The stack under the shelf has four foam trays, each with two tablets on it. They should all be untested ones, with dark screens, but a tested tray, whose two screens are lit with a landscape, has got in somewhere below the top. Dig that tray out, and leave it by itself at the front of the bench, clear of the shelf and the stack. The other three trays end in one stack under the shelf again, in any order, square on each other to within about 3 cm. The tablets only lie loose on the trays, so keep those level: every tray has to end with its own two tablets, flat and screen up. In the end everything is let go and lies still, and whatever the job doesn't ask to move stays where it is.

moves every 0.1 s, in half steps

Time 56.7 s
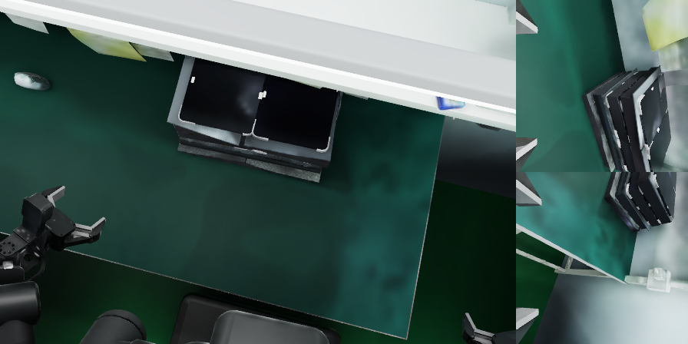C576 R618777255488558581599503513107e561760158 L411778309549558565580499440107e401750192

R489498513 L505500510500500500460
R479496528500498502500 L510500521500500500460
R464494548503494506500 L517500535502500498460
R457492558505492508500e531500507 L522502544504500498460
R445490573507486509500e540502514 L527502554504502498460
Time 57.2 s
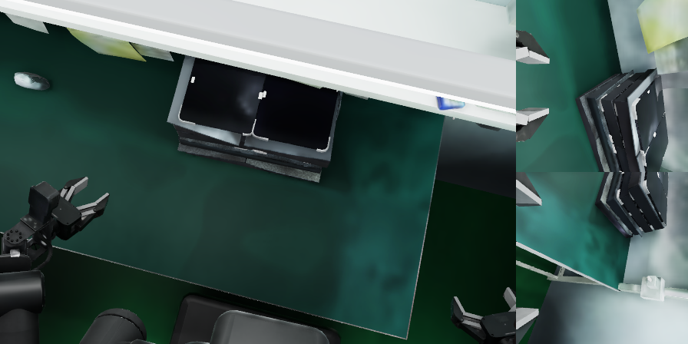C576 R610776265482555581598507517107e564761161 L414779316549557566581499441046e399753198

R437492576505482512500 L530502559504502498460e481518554
R430488591508482517500 L532502567506500495462
R427486597510480519500 L537504571505502493476
R422486606512476521500 L539502577505502493492
R418486608512476521500e542522578 L540502581508500495500
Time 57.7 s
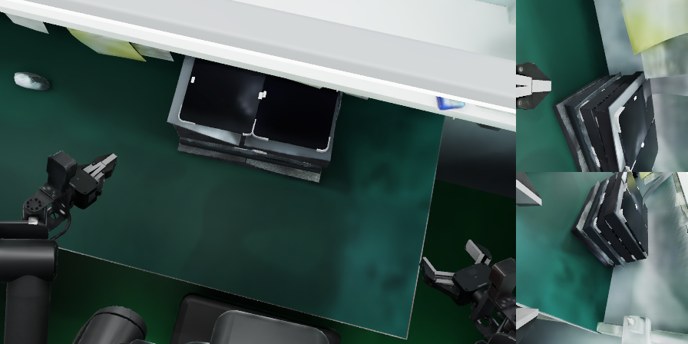C576 R592774288460545580592520534107e573766175 L421780334551552569581499441000e397758214

R416486612512476523500e536520587 L544502584508502495500
R414488613510474523500 L544502584508502495500
R412486615512474523500 L544500586508502495500
R412482615514474523500 L544502586507502493500
R414486613512476523500 L544500584508500495500
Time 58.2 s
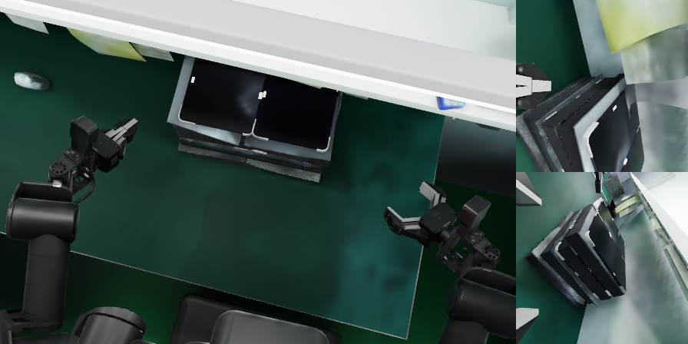C576 R573771313438528573578532554107e578771197 L431780353554545571580499440000e399763231

R416488610510476523500 L542502582508500495500
R419488604510476521500 L544500578508502495500
R423488600510478519500e501484600 L539502575506500495500
R428492591508482517500e500480590 L539500569
R436498584507484513500 L538500563504500498500
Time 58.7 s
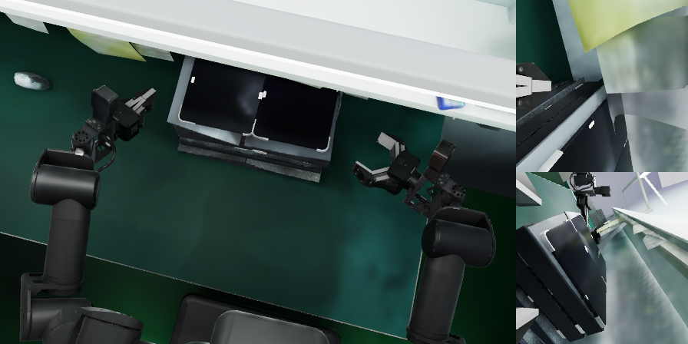C576 R552770340421509561559539571107e577768224 L441781373555540574580500441000e405765248

R442500572505488510500 L535498555506502497500
R448500565503492508500 L533502547
R460502548503494506500 L525502536
R469506537e509480533 L523500528
R486506519e517486514 L513500515
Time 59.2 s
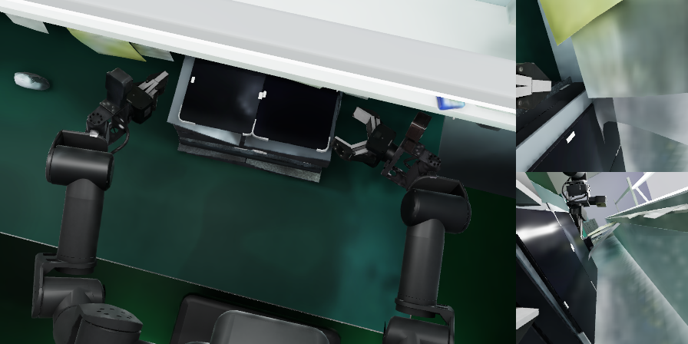C576 R542771353417503556552541575107e574764237 L447781383556538574580500440000e410765257

R496506504 L507500505
hold
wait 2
R494508501 L510500497
R488518503 L517500492
R474524504 L529508489
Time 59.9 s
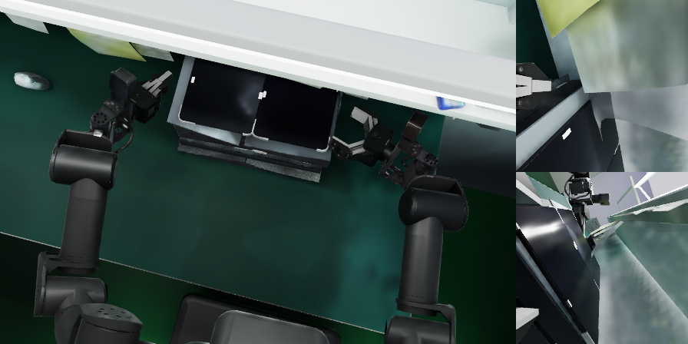C576 R541773354418503556553540575107e575763238 L450781382555537574580501440000e411765257

R463524508e498498504 L537518488
R460514506e504496504 L541516488
R464508503 L541506488500502498500
R472496501502496500500 L533498491500504496500
R476492498502494502500 L529498491500506496500
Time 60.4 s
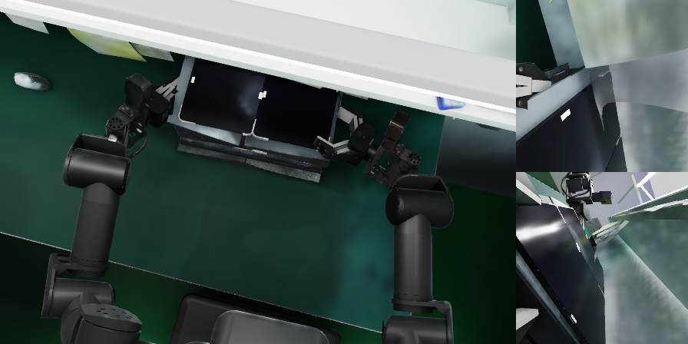C576 R534776355417503556552540575107e574763239 L456783381555537574580500440000e414767256

R484484500 L527490491500506496500
R484476501504496504500e518490504 L526482494502506496500
R484468501508496503500e522490502 L526472494506506495500
R482464498510496499500 L526464496509506493500
R480462496510496501500 L524462496509506493500
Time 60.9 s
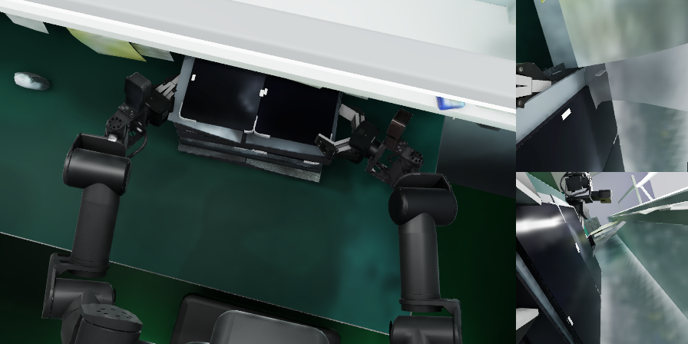C576 R534773355418503557553538576107e578762239 L457781381555535575580501440000e414767256

R481462494510494501500 L522464494508506495500
R482472496506494503500 L523472492506506495500
R482476496504496504500 L523480492504506496500
R482480496504496504500e504496502 L524486494502506496500
R482480496504496504500e504496504 L524486494502506496500
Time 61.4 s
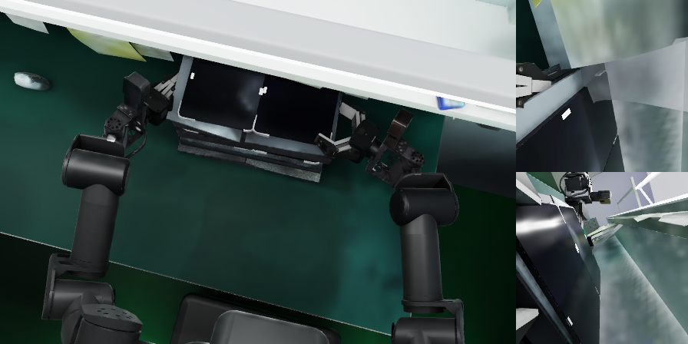C576 R534771355418502557553537576107e579762238 L456779381555534576580502441000e414767256

R482484498504494502500 L524484494504506496500
R484482498504496504500 L524484494504506496500
R484482498504496504500 L524486494504506496500
R482482498504496504500 L524486494502506496500
R484482498504496504500 L524486494502506496500
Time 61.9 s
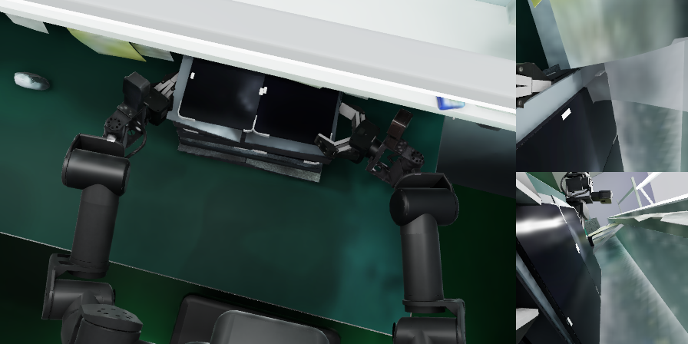C576 R534771355417502556553537576107e579762238 L456779381555534576580502441000e414767256

R484482498504496504500 L524486494502506496500
R484482498504496504500 L524484494504506496500
R484482498504496504500 L524484494504506496500
R482482498504496504500 L524484494504506496500
R482482498504496504500 L524486494502506496500
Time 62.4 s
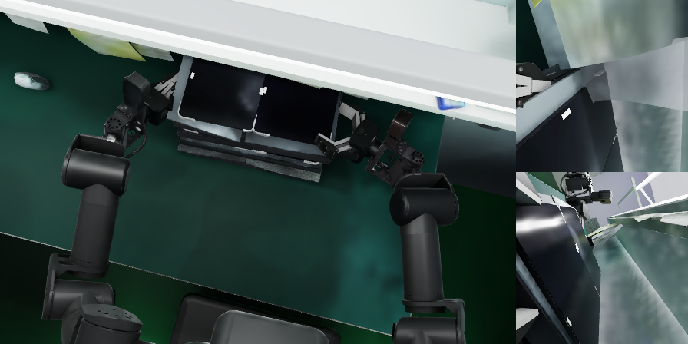C576 R534771355418502557553537576107e579762238 L456778381555534576580502441000e414768255

R484482498504496504500 L524486494502506496500
R478476482504494504500 L524480478502508496500
R475472464504494504500 L524474460503508494500
R469474443502494504500 L518476438503508494500
R465480427502496504500 L513482424501508494500
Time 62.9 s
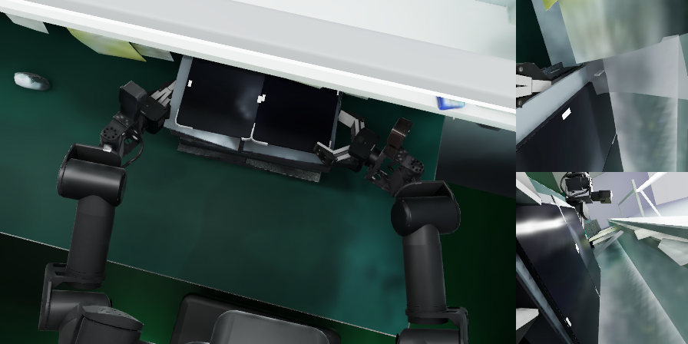C576 R532769348418502557553536576107e581764231 L455777374556533576580502440000e412768249

R456484412502494504500 L506488409500508496500
R449488402502494502500 L499490400500508496500
R436490392500492500500 L484494391498508496500
R425492385498492500500 L473494386496510498500
R410486378498492500500 L459488383494510501500
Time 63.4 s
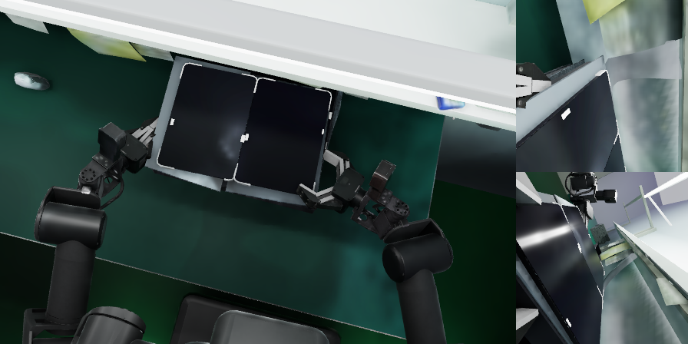C576 R523770327417506556554536576107e583768212 L446777353555536575580502440000e406768229

R400482375498490498500 L451482380492508501500
R388478378496488496500 L437480385492508503500
R382476380494490497500 L432478392492508503500
R377478391496490496500e461512445 L427482404492508503500
R376486397496488496500e452512458 L426488413492510505500
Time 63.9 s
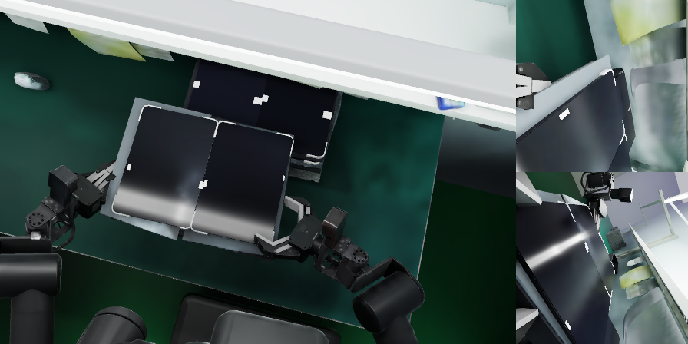C576 R501770301417517554556536575107e580770194 L424776328554545571579501439000e400758205

R376500415494488499500 L423508433492510505500
R375514427494488499500 L425524447492508503500
R376536445494488501500 L426546465492508501500
R377548457492488501500 L430558478494508501500
R385564477494490501500 L435574494494508501500
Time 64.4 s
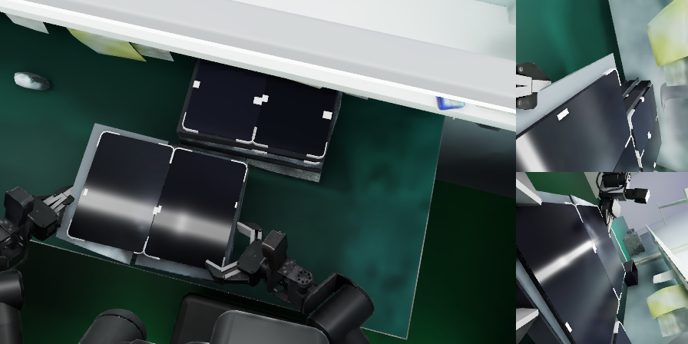C576 R473783288417527548555536575107e568773193 L396788316551555566579502438000e396751199

R391566490496492502500 L440582506494508501500
R402574501498494502500 L449588515496508500500
R406572507498494504500 L452588521498506498500
R419566514500494504500 L462584524500506496500
R425560517501496506500e463504552 L466578527
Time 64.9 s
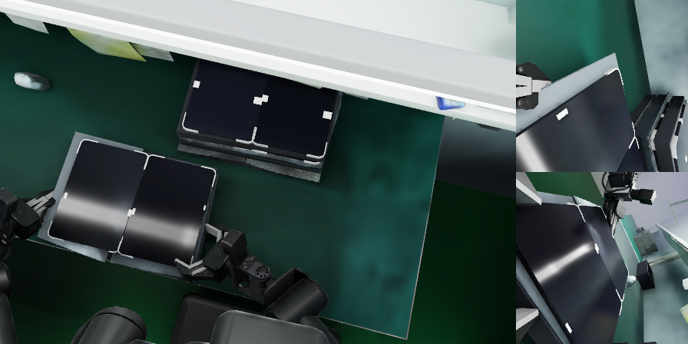C576 R456804291417530547555536575107e556776199 L379809319550558564578502438000e392754211

R439544516503496506500e475502553 L478562524502504498500
R449532513502496504500 L488550521
R464514505502496504500 L503534514
R474506498502496504500 L513526505500506496500
R484504496500496504500e510498523 L516518499496506498500
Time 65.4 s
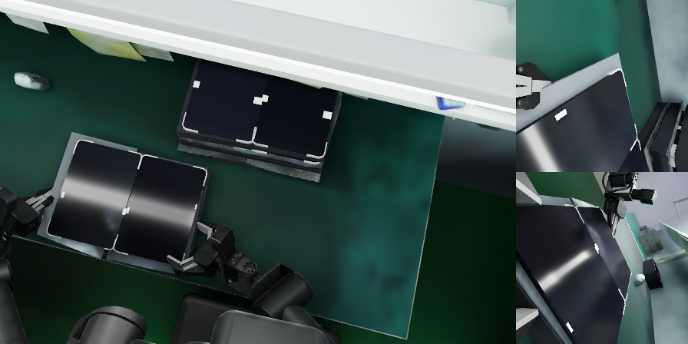C576 R450816295417530547556537575107e552776207 L373822322549558565579502439000e392757224

R487502493496498504500e517498527 L512512497494504501500
R497506494496498500500 L508500501
R504506496496498498500 L500496502498502500500
R517496492 L486486505496500500500
R531480493496500500500 L473476509496500500500
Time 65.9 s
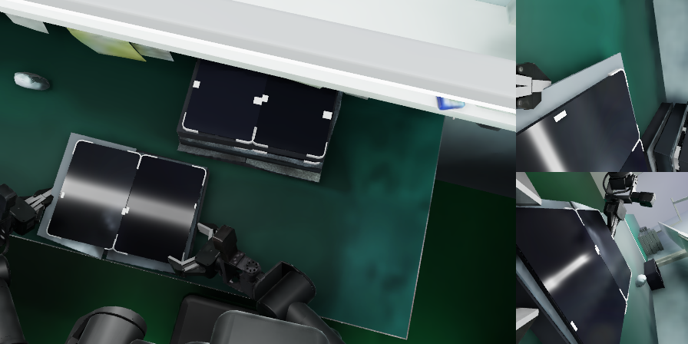C576 R451816293416531545555540574107e556776209 L371821323549561562578500438000e391756225

R524484496e534496503 L477480508
R510494499e519498510 L488492503
hold
hold
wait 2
R515486507 L493490509500502500500
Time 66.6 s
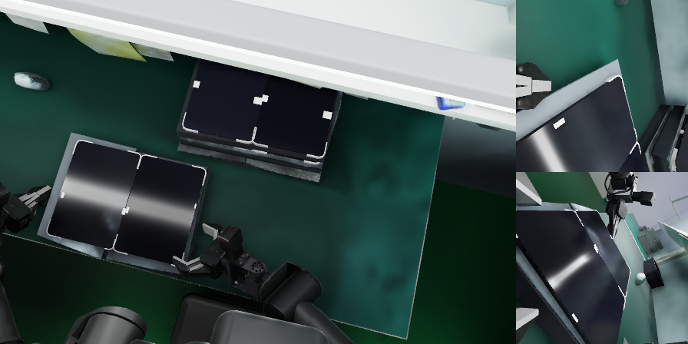C576 R454814293417531545555540573107e560775210 L369820323549561562578500438000e389755226

R529474513 L486484517502504500500
R550458523 L487472531506506499500
R563448528 L496470539508508499500
R578438537500502498500 L509464549512512499500
R586432540 L521460554512514497500
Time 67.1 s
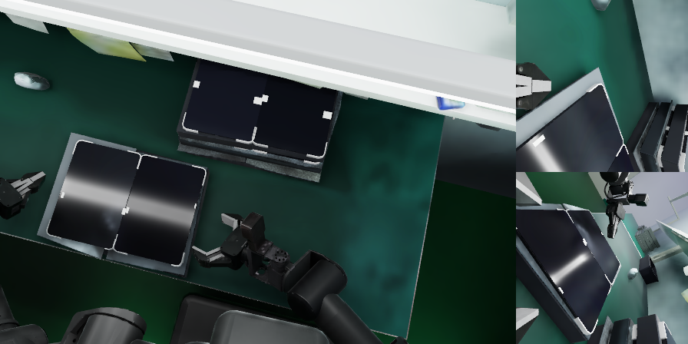C576 R468803298417532545555542573107e571773211 L368812332555557562573503432000e388753235

R597426547502504500500 L538458561514516497500
R603426551 L548458564514516499500
R610426554500504500500 L566462566514516497500
R614426560500506498500 L579464567514516497500
R616430563502506498500 L593468570514516499500
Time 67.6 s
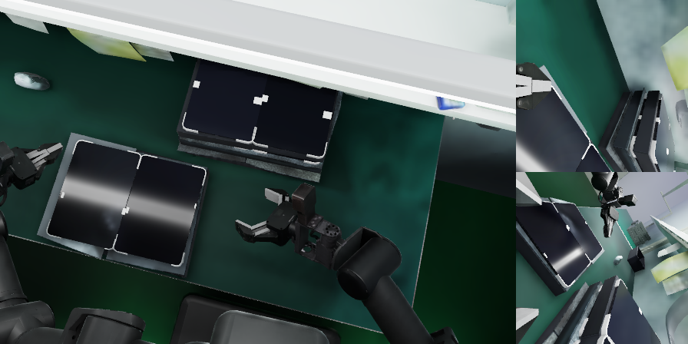C576 R494785310418532547557543570107e586767215 L383803348564548560564510424000e390754246

R615434566 L601474569514516499500
R615448568500506498500 L611476568512514497500
R613456572500506498500e529474531 L615478570510510497500
R607472572500506498500e519478532 L617482567506508499500
R603482575500506500500 L618484563504506500500
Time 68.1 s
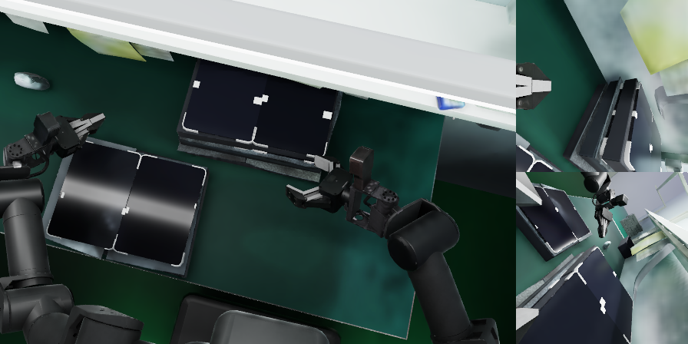C576 R520774327419533549559543569107e594759222 L409798365569543558558515420000e397758254

R593502574 L618484559
R587512576498506498500 L616486557
R569528572 L610486554
R555534569 L605488550
R536542563 L592490542
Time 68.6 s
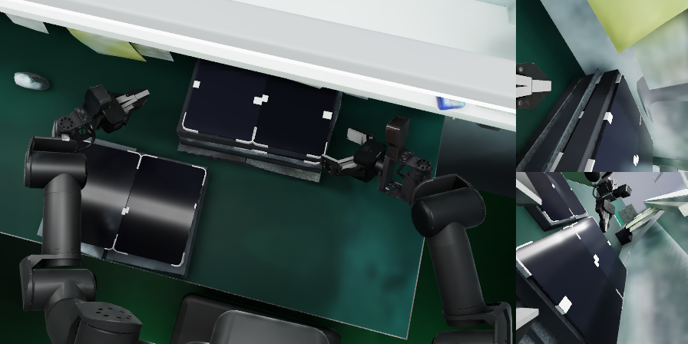C576 R539780344421534551561543567107e595754233 L435796378570542558557515420000e407761262

R526542562 L582492537
R513538551e464498546 L563494530
R506532542498502500500e465500537 L552496523
R500514522 L527500512
R501502508 L512500503
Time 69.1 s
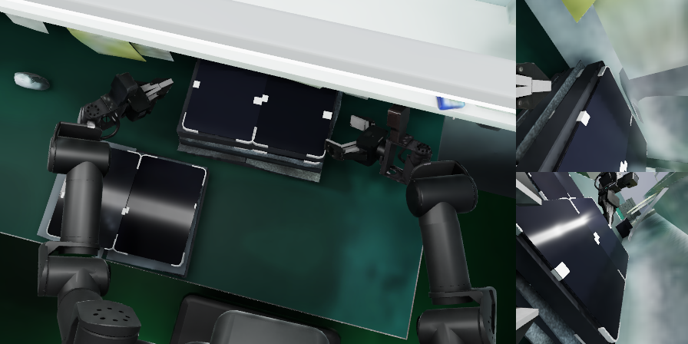C576 R542787354421534551562543566107e589753242 L447794384570542558557516419000e413762267

hold
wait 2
R486510501 L516500497
R472518503 L527500491
R462522504 L537510488
R460524506 L539518488
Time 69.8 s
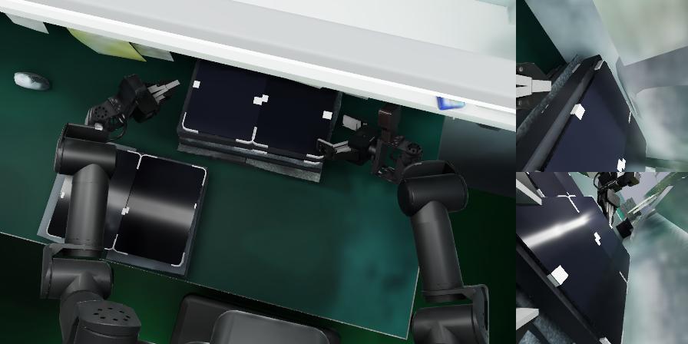C576 R538789355421534551562543566107e587754243 L451794383570542558557516419000e414763266

R460514506 L541514488
R462506504500498502500 L539506488
R470496501 L531500489500504498500
R476492498500496504500 L525498490500506498500
R480484500502496504500 L523490492502506498500
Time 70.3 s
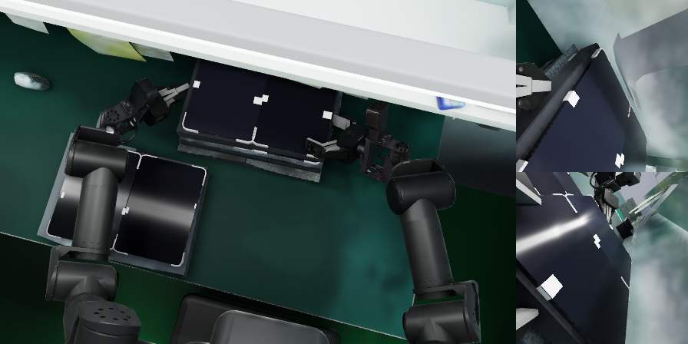C576 R532791356421534551561543566107e583755245 L457796382570542558557516420000e416764264

R480476502505496506500 L524484496502506496500
R480468502506496503500 L524474496506506495500
R478460502510496503500 L524464496508506495500
R478458500510496503500 L522460496510506495500
R478460496508496503500 L522462496510506495500
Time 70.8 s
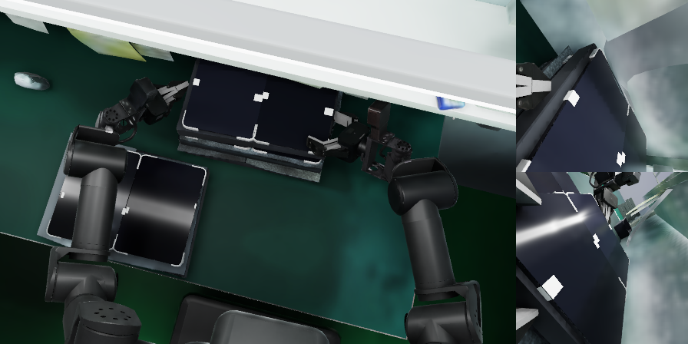C576 R532787356422533553562540567107e584755244 L457793382570540559557518420000e416765264

R478470496506496503500 L522472496508506495500
R478478498505496506500 L522478496506506495500
R478482498503496506500 L522482494504506496500
R478480498505496506500 L522482494504506496500
R478482498505494506500 L522482496504506496500
R476482498505494506500 L520484496504506496500
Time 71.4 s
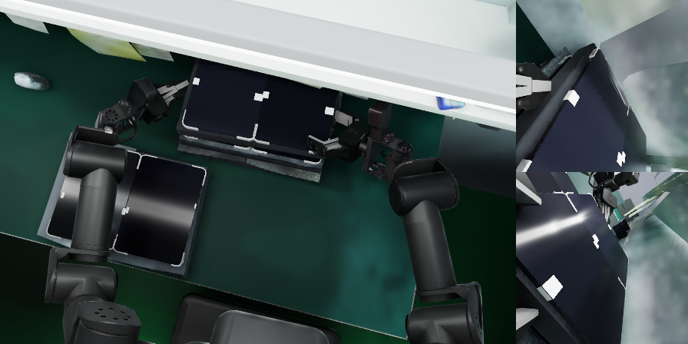C576 R532786356422532553562540568107e585755243 L457792382570539559557519420000e415765264

R476482498502496504500 L520484496504506496500
R476482498502496504500 L520484496502504496500
R476480498503494506500 L520484496502504496500
R476480498505494506500 L520482496504506496500
R476480498505496506500 L520484496504506496500
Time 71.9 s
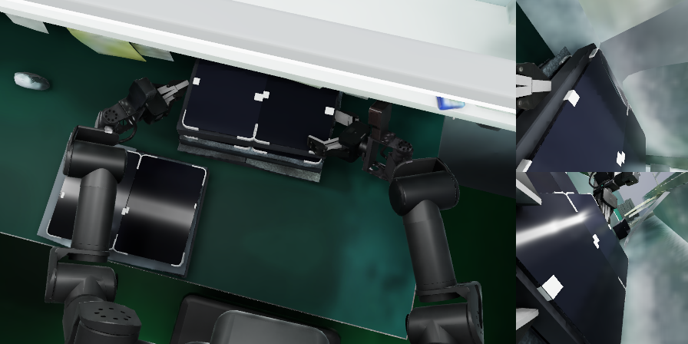C576 R532786356422532553562540568107e585755244 L457792382570539559557518420000e415765264

R476482498502496504500 L520484496504506496500
R476482496502496504500 L520484496504506498500
R476480498505496506500 L520484496504506498500
R478480498505494506500 L522484496504506496500
R478482498503494506500 L522484496504506496500
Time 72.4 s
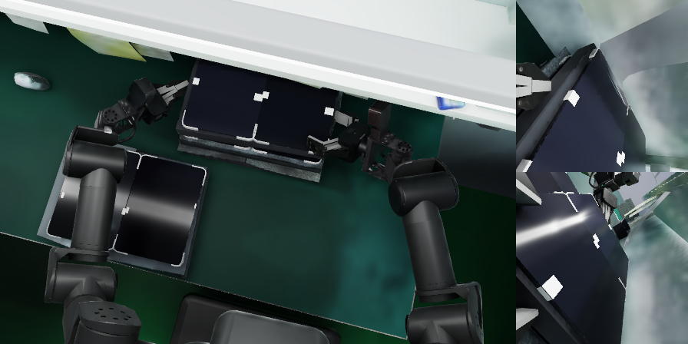C576 R532786356422532553562540568107e585755243 L457792382570539559557519420000e415765264

R478480498502496504500 L522484496504504496500
R478482498504496504500 L522484496504504496500
R478480498505496506500 L522484496504506496500
R478482498503494506500 L522484496502506496500
R464476483503494506500 L510478481502506496500
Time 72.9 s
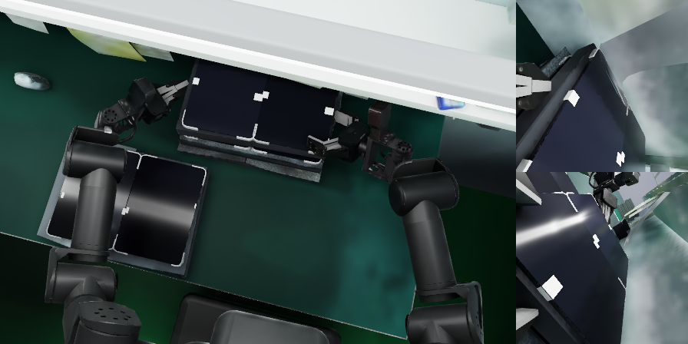C576 R532786356422532553562540568107e585756243 L457791381570539559557518420000e415765262

R451468470503496506500 L497472468504506498500
R431464450505494506500 L477468450504506498500
R420466437503494506500 L466470437502506496500
R402468423503494506500 L451474424501504494500
R395470411503494506500 L444476417501502494500
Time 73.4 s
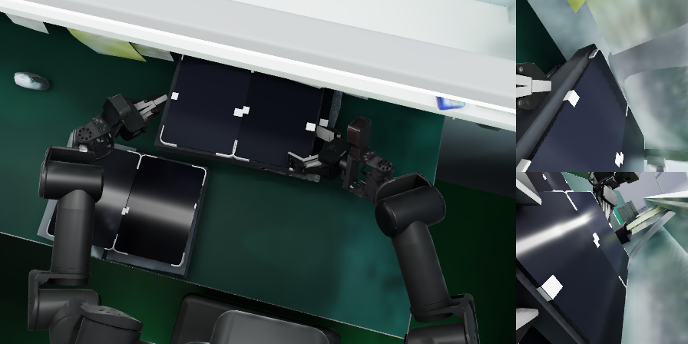C576 R518782344422533554563539567107e584761233 L444787369570538560558518421000e407765250

R384472400503492508500 L433480408499500494500
R378472397501492508500 L427480402497498494500
R369476392501492508500 L418484399495496492500
R365476390501492508500e444540439 L416486399495494492500
R365482390501494508500e440536439 L415492404495494492500
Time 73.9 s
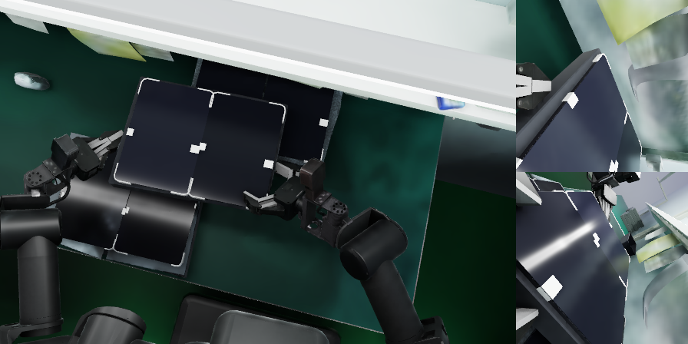C576 R494781321423533554563539567107e576770219 L419786346566539564566511425000e400763227

R363482392501494510500 L415494408497494490500
R366490398501492510500 L418500413497494490500
R368494404501492510500 L418508419497494492500
R374502415499494508500 L423520431497496492500
R378508425499494508500 L426528441497496492500
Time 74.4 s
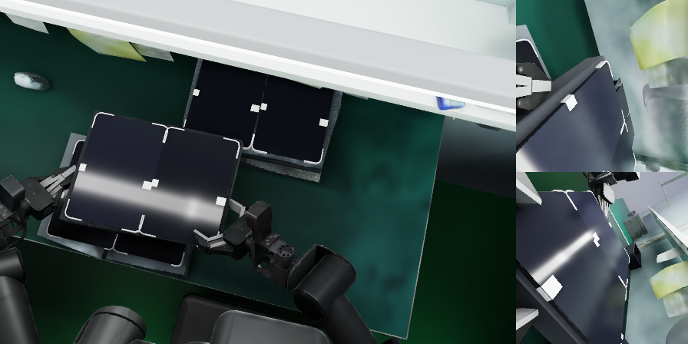C576 R468785302423533555564539566107e564775208 L394790327561539569573505432000e398760214

R390520442501494510500 L436538460497498492500
R397530455499494508500e466504501 L443546471497500494500
R411536470499494506500e471502517 L455548488
R420534481501492506500 L462548498
R437528490501494506500 L476544506
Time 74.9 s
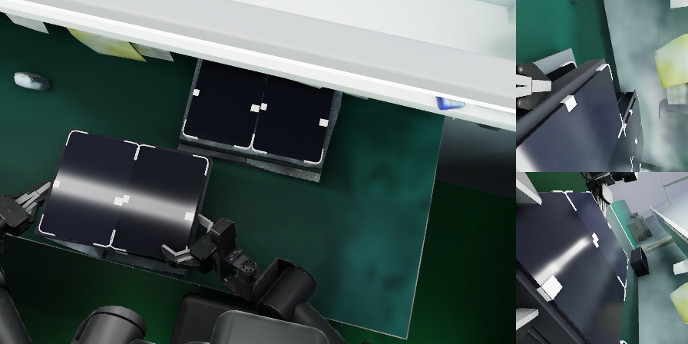C576 R451798297423532554563540566107e557776209 L377803322560539571576502435000e396760219

R447520495501494506500 L487540509500504498500
R463510493503496506500e492498523 L503530506
R475506490501496506500e504498522 L512526501
R485506489498494504500 L516518499498506500500
R487504491496496502500 L514514497494506501500
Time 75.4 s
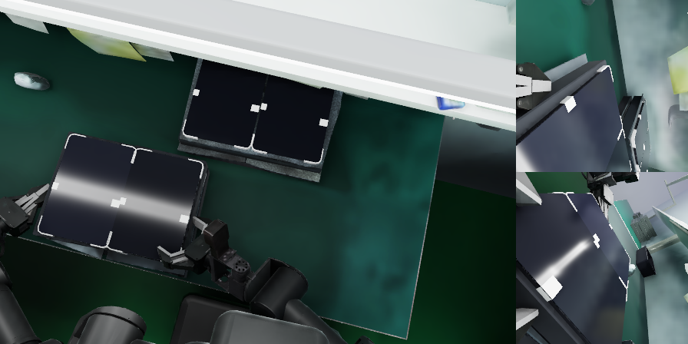C576 R448805297422533554563540566107e555775212 L374810322559539571577501436000e396761226

R497496494 L502500502496504502500
R510496497496500502500e521498512 L490492505498500502500
R524486496e535496509 L478484506
R534478495498500498500 L467476507496500500500
R522484496 L474482506
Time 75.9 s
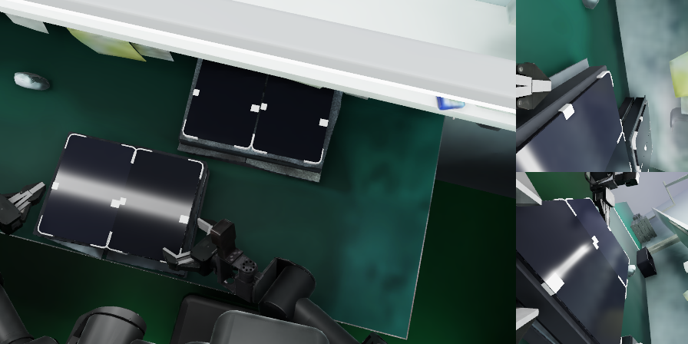C576 R452802296422534552562543565107e561775213 L370808323559542569576500435000e393759227

R510494501 L488490505
R502502500
hold
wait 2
R519494508 L491486513
R536486519 L484474524
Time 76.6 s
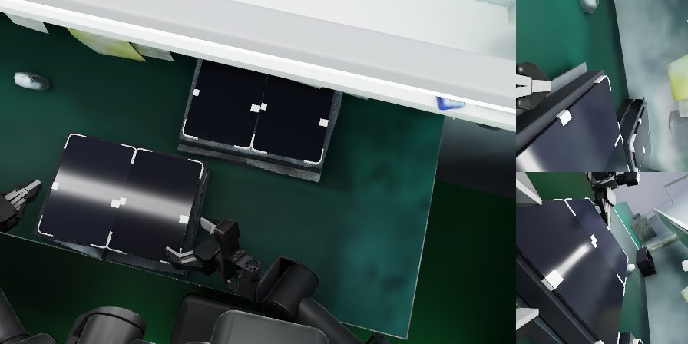C576 R454801297422534552562544565107e563774213 L368806325559542569576499435000e392757229

R557478533 L490460539500500502500
R570472540 L500454546498502504500
R587470548 L518448559499504506500
R595468553 L532450563497504506500
R608466560 L552460565495504507500
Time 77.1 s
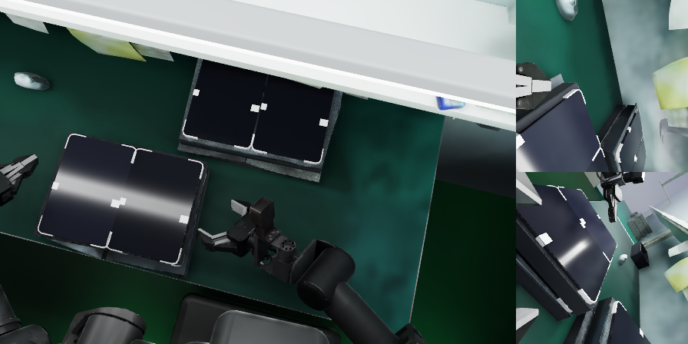C576 R471795305421534551562544565107e574772215 L370796337558545567576500435000e389755233

R615466566 L565466568495504507500
R621468571 L585480570495506507500
R621470573 L597488573495506507500
R624476575 L611500572493506507500
R624480575 L615506572493506509500
